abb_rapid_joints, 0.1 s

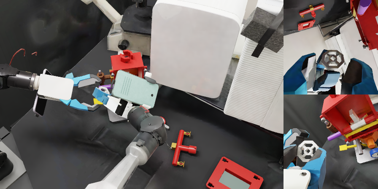R joints 6 76 -59 70 59 89, 318 -5 264, 41 81 -42, 55 -58 -60, 45. L joints 6 72 -48 -80 62 79, 312 15 259, 50 -84 -22, 83 40 38, 62. Camera -191 -482 1119, 53 34 -78, 54 -84 0
T_ROB_R: MoveAbsJ [6.1,75.5,-59.0,69.6,59.5,88.6], vmax, fine, tool0;
T_ROB_R: g_MoveTo 44.7;
T_ROB_L: MoveAbsJ [6.4,71.9,-48.2,-79.9,61.9,78.7], vmax, fine, tool0;
T_ROB_L: g_MoveTo 62.5;

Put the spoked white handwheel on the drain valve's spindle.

T_ROB_R: g_MoveTo 0.0;
T_ROB_L: MoveAbsJ [4.0,72.7,-48.4,-80.8,58.8,79.9], vmax, fine, tool0;
T_ROB_L: g_MoveTo 63.2;
